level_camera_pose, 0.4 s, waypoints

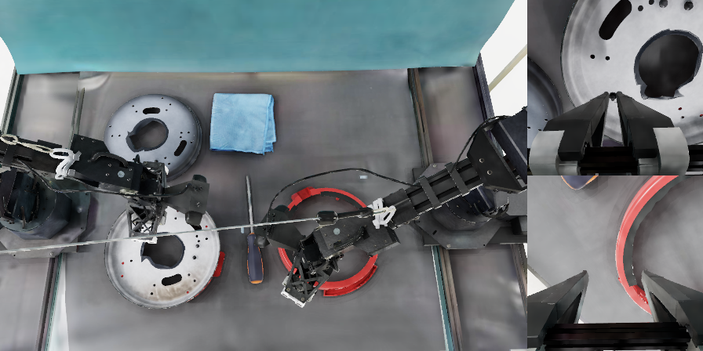R 94 867 106, -7 99 -11, 54 13 83, 52. L -212 865 231, 0 100 0, -8 0 -100, 5. Camera 958, 1 94 34, 100 -1 0
R523717277493599489554513583052 L447716308500600500492500400005

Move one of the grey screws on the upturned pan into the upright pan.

L447722307500600500491500400000
